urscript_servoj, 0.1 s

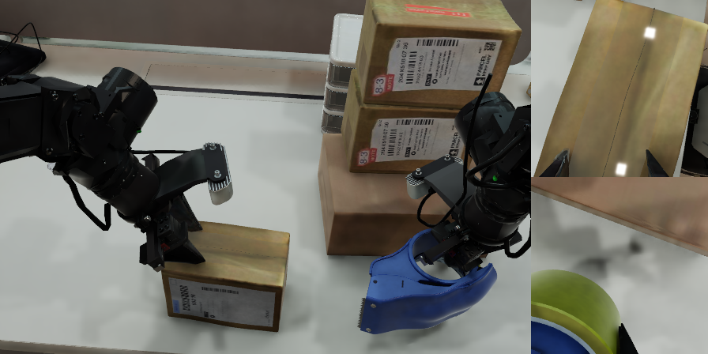R joints 14 91 69 -55 2 -19, 321 -231 89, 20 1 -98, 51 -86 10, 21. L joints -22 92 69 -45 27 51, 302 99 112, 10 -54 -83, -98 -21 2, 48. Camera -117 10 623, 73 1 -69, 5 -100 3
servoj([0.2491, 1.5963, 1.2030, -0.9554, 0.0330, -0.3289]) # right
rq_move(194) # right
servoj([-0.3785, 1.6067, 1.2025, -0.7890, 0.4715, 0.8909]) # left
rq_move(115) # left

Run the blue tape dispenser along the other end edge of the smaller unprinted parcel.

servoj([0.1906, 1.6660, 1.2141, -0.9456, -0.0311, -0.3167]) # right
rq_move(255) # right
servoj([-0.3822, 1.6209, 1.1749, -0.8220, 0.4341, 0.8802]) # left
rq_move(111) # left
